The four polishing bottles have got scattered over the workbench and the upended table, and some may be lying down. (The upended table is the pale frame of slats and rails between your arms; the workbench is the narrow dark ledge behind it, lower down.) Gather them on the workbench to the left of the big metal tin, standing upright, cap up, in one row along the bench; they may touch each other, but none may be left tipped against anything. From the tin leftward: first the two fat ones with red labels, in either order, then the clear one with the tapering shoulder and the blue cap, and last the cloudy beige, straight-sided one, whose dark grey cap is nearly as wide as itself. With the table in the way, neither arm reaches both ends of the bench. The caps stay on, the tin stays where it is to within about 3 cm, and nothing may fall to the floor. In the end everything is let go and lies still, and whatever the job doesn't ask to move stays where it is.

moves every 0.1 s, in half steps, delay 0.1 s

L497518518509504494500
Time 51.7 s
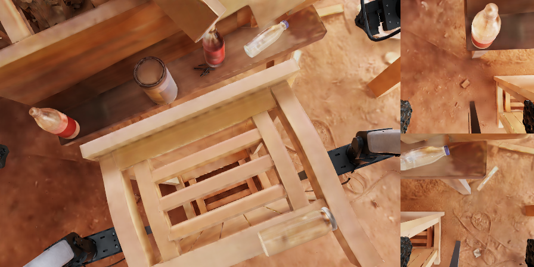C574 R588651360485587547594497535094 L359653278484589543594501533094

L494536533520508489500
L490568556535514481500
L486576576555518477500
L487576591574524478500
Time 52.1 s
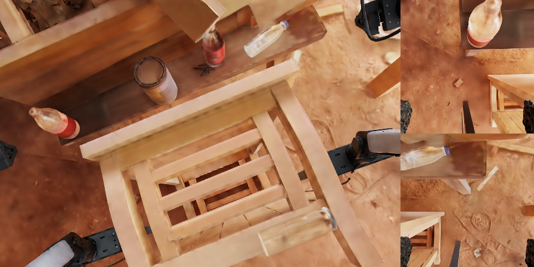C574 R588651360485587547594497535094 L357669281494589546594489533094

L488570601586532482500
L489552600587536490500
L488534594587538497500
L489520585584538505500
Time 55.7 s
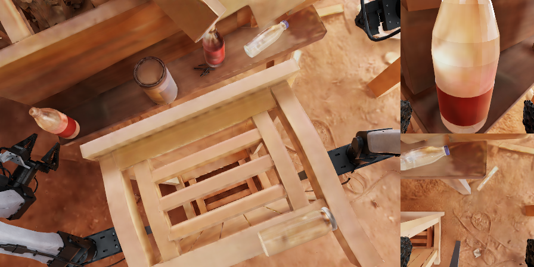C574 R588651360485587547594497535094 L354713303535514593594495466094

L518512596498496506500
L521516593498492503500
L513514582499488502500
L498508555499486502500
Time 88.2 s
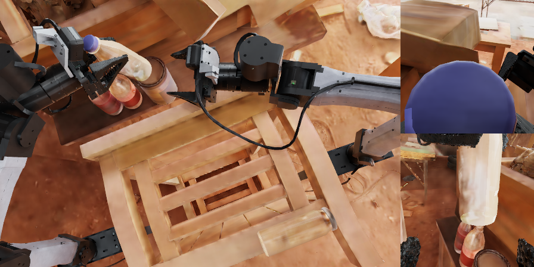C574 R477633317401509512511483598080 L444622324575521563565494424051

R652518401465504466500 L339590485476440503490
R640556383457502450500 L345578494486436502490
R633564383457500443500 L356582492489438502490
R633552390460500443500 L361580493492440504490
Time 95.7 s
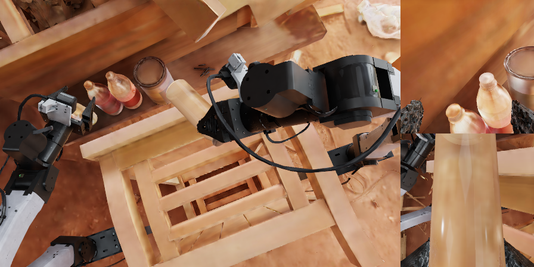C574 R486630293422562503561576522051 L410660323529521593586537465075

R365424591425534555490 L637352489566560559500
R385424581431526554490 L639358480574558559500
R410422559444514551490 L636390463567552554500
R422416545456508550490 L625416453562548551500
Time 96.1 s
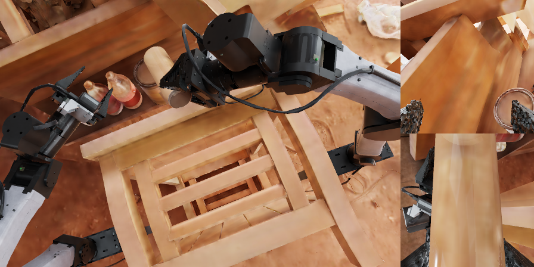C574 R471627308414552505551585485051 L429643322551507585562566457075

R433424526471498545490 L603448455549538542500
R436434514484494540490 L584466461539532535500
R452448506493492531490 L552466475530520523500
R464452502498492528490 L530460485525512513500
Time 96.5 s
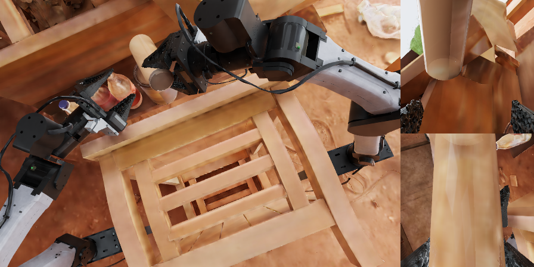C574 R463623313409541503538587469051 L447639315569503573536585462075

R474488502501492513490 L507456497519502504500
R476522503503494500490 L493456503514496498500
R476524503503494500490 L493458503511496495500
R476522503503494500490 L493460503510496497500
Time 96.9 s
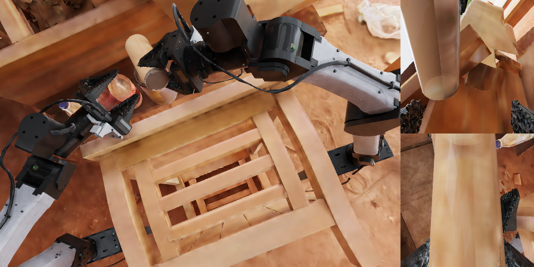C574 R462623313409541503538587468051 L448637315569502572534588465075

R478518504502494501490 L496462502510496497500
R479514505503494502490 L496464502508496499500
R479510505502494504490 L496468502507496497500
R481510503502494504490 L494468501507496497500
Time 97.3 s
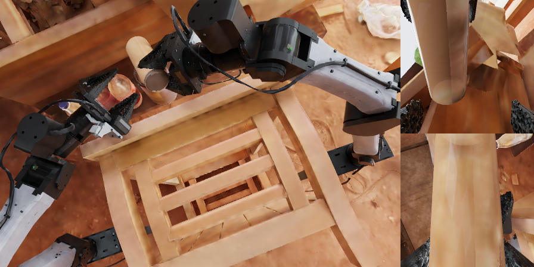C574 R462624313409542503539586468051 L448636315569501572534588466075

R481508503502494504490 L494470501507496497500
R481506503502494504490 L494470501507496497500
R482504505504494505490 L494470501507498497500
R482502505504494505490 L494470501507498497500
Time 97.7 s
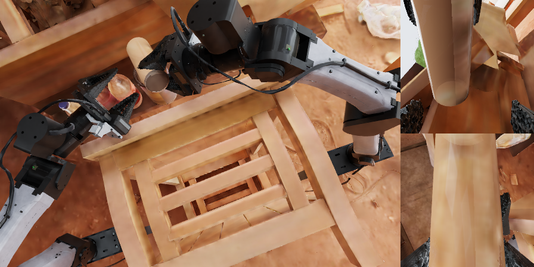C574 R462626313410543503540586468051 L448636315569500572534588466075

R482502505504494505490 L496470502507496497500
R482502505504494505490 L497470500507496497500
R481502503504494505490 L496470502507496497500
R481502503504494505490 L494470501507496497500
R482500502504494505490 L494470501507498497500
R484494501503494507490 L494470501507496497500
R487490501504494508490 L496470502507496497500
R488488499504494508490 L496470502507496497500
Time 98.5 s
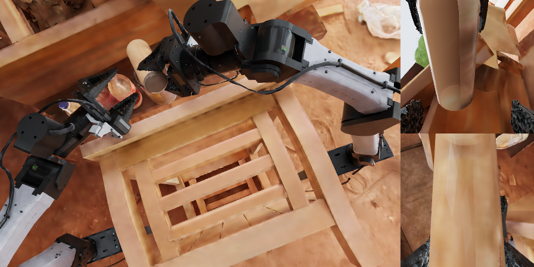C574 R461627313410544503541585467051 L448636315569500572534588466075

R488488499504494508490 L494470501507496497500
R489488502504494508490 L494470501507498497500
R489488502504494508490 L494470501507498497500
R488490499504494508490 L496470502507496497500
R488488499504494508490 L497470500507496497500
R487488501504494508490 L496470502507496497500
R489488502504494508490 L494470501507496497500
R494494501502498504490 L509460516509502494500
R500500500500500500490 L522452528510506490500
L538444554511504488500
L552442566510502485500
R497494505 L556448559509500487500
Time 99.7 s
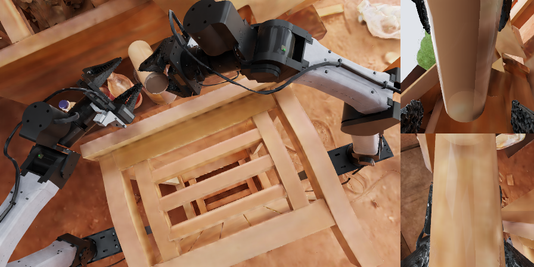C574 R461628313411545502542584467051 L453634323571497571536588468075

R497490505 L549456552507498490500
R496490502 L528464534505494493500
R496490502 L510466521503492495500
R496490502 L499474509502494497500
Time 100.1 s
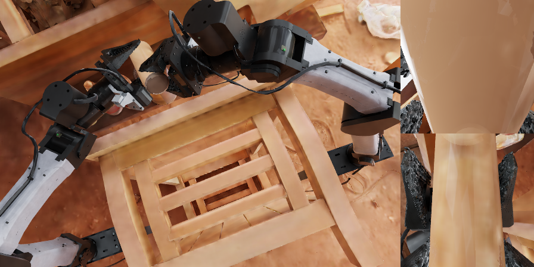C574 R461628313411545502542584467051 L460633329572496569536588468075

R496490502 L497480505
R496490502 L497480505502496497460
R496490502 L497480505502496497460
R496492502 L497478505502496497477
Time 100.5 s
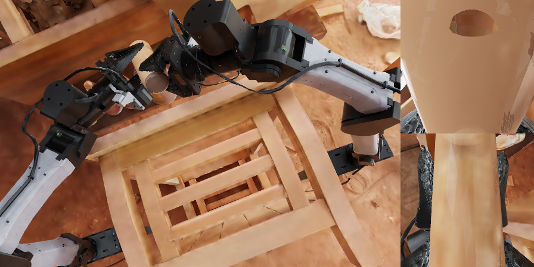C574 R461628313411545503541585468051 L460633329572496569536587467051

R498496503 L494476505502494497483
R498496503 L495476504502494497483
R497496500 L494476505502494497483
R497496500 L494476505502494497490
R497496500 L494476505502494497490
R496496502499500502528 L494476505502494497490
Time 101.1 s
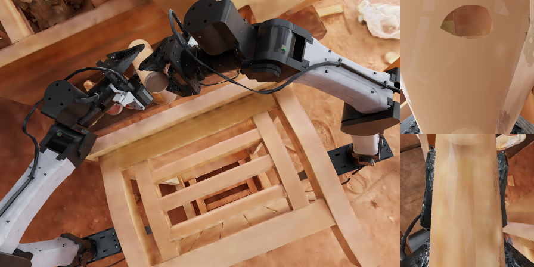C574 R461628313411545503541585468051 L460633329572496569536587467051

R497496500500500503528 L495476504502494497490
R496496502500500503521 L495476504502494497490
R498496503 L496480502
R498496503 L500486500
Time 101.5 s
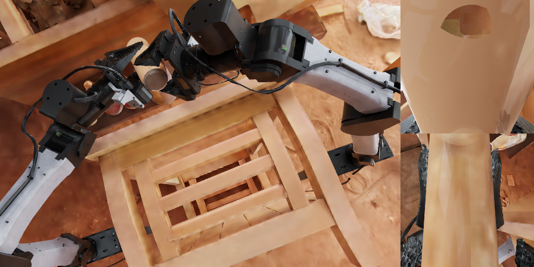C574 R461627313410544503541585468078 L460632330571495570537587468051

R498498503 L500486500
R498498503 L500486500
R519494501497498500500 L501486498
R540490499497494498500 L501486498
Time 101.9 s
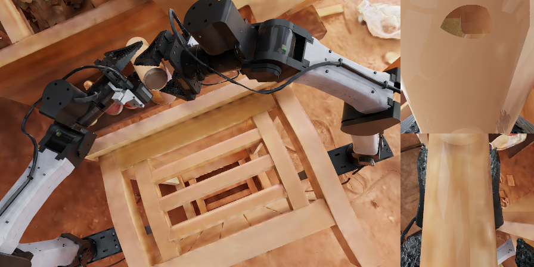C574 R461628313411545503542585467078 L459632330571495570537587468051

R588474493498494496500 L473486493502502497490
R632448490500494497500 L448484488503504495490
R652438492500494500500 L396494478500506490490
R648440494500492503500 L346500468497504483490
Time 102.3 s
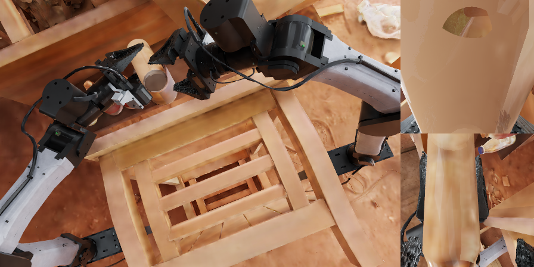C574 R475624314412547504543584466078 L454635331571498571537586466051

R612462493502490504500 L334524445484506477490
R581488493502490501500 L346544427478512472490
R555508487500488497500 L371566419470514469490
R546512483500490497500 L385582424464512468490
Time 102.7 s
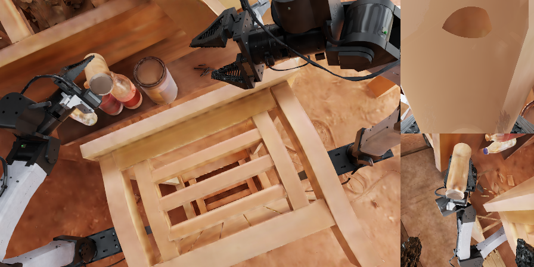C574 R491617315410544504540585466078 L422646327565501576549576457051

R533504484501490498500 L395588427461510465490
R523498484502490501500 L397588428460506463490
R514494488502490501500 L396592432461500458490
R512498489502492501500 L398598436460496455490
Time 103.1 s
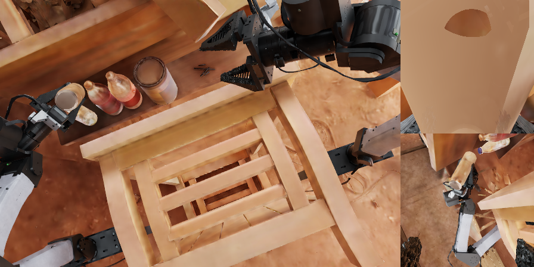C574 R494618314411545503541585466078 L400665319560508579565552445051

R511498491502492501500 L401604443460494453490
R511498491502492501500 L400616452458492449490
R511498491502492501500 L402620463461488448490
R511498491502492501500 L403620471466486452490
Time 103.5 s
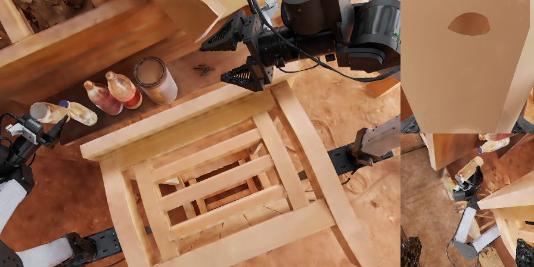C574 R494618314411545503541585466078 L378683314552513585582522447051

R511498491502492501500 L403608498479488461490
R510496492502494501500 L400598521489490470490
R507494493 L414580540497488483490
R503498495 L422560548503486495490
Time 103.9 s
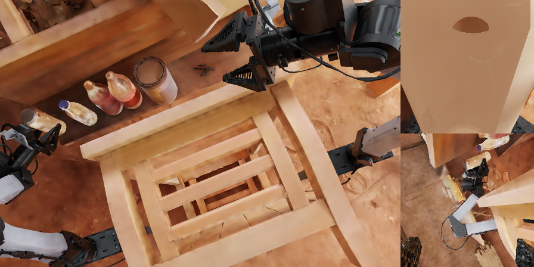C574 R495618313410544501542585468078 L360706317544517588590497456051

L466544545507492500490
L493540544508496503490
L509534533508500503490
L512528525508502506490
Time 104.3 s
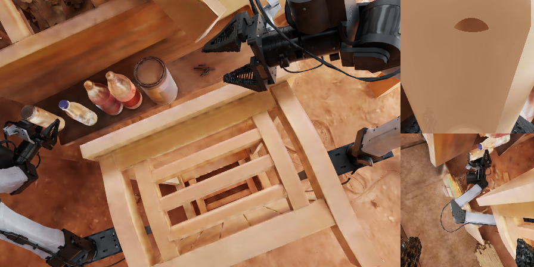C574 R495618313410544501542585468078 L356715323540516590592496460051

R500498500499502502500 L512530504503504500490
R500494503499504502500 L512534486495504494490
R500494503 L511524484495504494490
R500492503 L513514485496506495490
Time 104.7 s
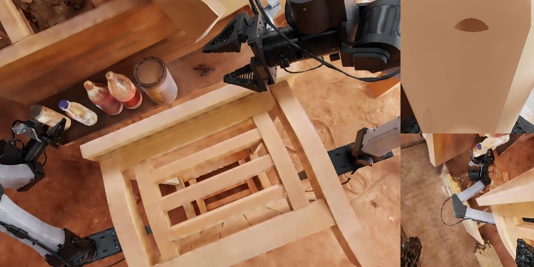C574 R495618313410544501542585468078 L357719324540516590591496460051

R500492503 L515512486496506495490
R500492503 L516512487496506495490
R500492503 L516512487496506495490
R500492503 L516512487496506495490
R500492503 L515512486496506495490
R499492502 L515512486496506495490
R499492502 L515512486496506495490
R500492503 L516512487496506495490
R500492503 L516512487496506495490
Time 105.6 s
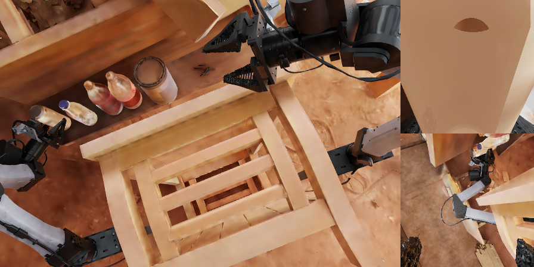C574 R495618313410544501542585468078 L357719324540516590591496460051

R500492503 L516512487496506495490
R500492503 L516512487496506495490
R500492503 L531526480495510494490
R500492503 L546538473493514493490
R499494502 L539546479497514498490
R499494502 L528542488503512502490
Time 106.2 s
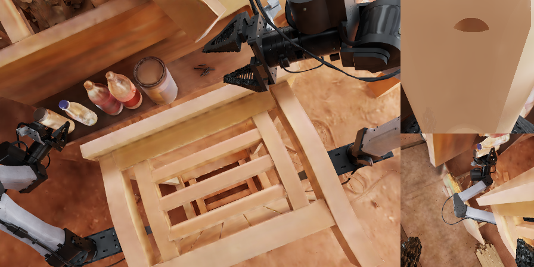C574 R495618313410544501542585467078 L360724321543518588590491458051

R499492502 L512528504510510507490
R500494503 L500522514510506507490
R500494503 L497524515
R499494504 L499526509
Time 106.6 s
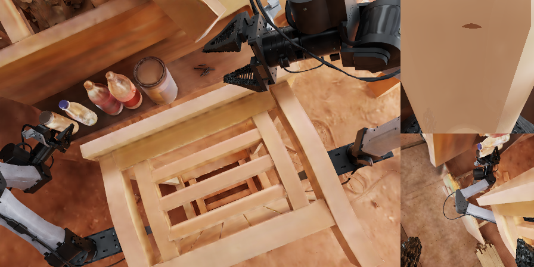C574 R495618313410544501541585467078 L361725322547513587588499452051

R499494504 L497534500488492496490
R500494503 L495542494481488492490
R499494502 L495542494481488492521
R499494502 L495542494482490490521
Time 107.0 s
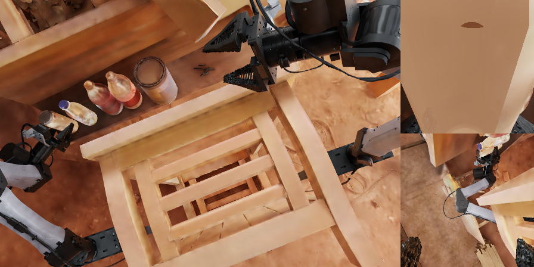C574 R495618313410544501541585467078 L361725322547513587588499453054

R500494503 L497540493482490490516
R500494503 L499530494486492492500
R500494503 L494506467487496494500
R500494503 L489490439485498490500
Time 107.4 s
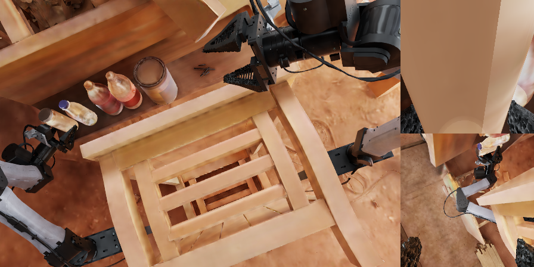C574 R495618313410544501541585467078 L361729322546515588589495454070

R500494503 L475474407490500490500
R500494503 L455452393501500496500
R499494502 L460440406505504496500
R500494503 L480440420503508495500
